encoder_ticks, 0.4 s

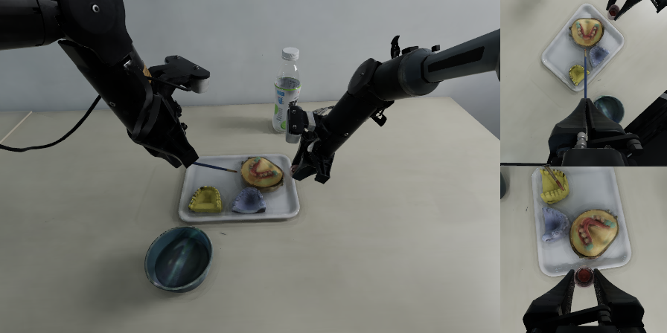R joints 12 118 -76 33 50 -92, 382 -125 62, 6 44 -90, 99 -12 0, 30. L joints -33 94 -76 -4 65 15, 286 94 196, 19 -16 -97, -75 -67 -4, 3. Camera -7 -18 464, 71 0 -71, -2 -100 -2
2188,3394,1186,2425,2612,1004,30,1674,3117,1184,2006,2786,2223,3

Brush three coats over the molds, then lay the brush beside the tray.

2188,3394,1186,2425,2612,1004,20,1748,3083,1305,2006,2732,2185,0
